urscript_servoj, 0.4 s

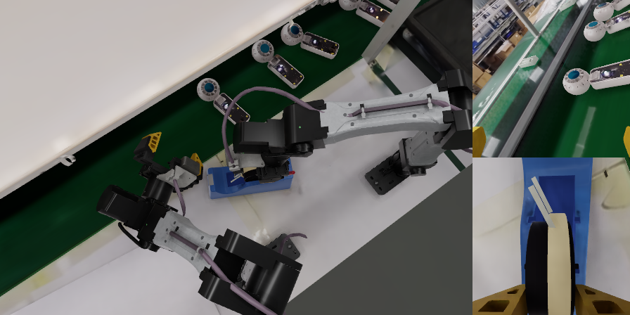R joints 57 104 83 -58 -6 -6, 192 100 122, 1 23 -97, 89 -44 -10, 29. L joints 30 89 42 -5 77 89, 335 242 162, 61 -77 -19, -70 -41 -59, 93. Camera 98 243 896, 19 -13 -97, -57 -82 0
servoj([0.9924, 1.8119, 1.4510, -1.0086, -0.1067, -0.0960]) # right
rq_move(177) # right
servoj([0.5308, 1.5581, 0.7249, -0.0954, 1.3412, 1.5534]) # left
rq_move(2) # left

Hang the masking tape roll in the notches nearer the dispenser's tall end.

servoj([0.9838, 1.8075, 1.4561, -1.0130, -0.0983, -0.0966]) # right
rq_move(255) # right
rq_move(0) # left
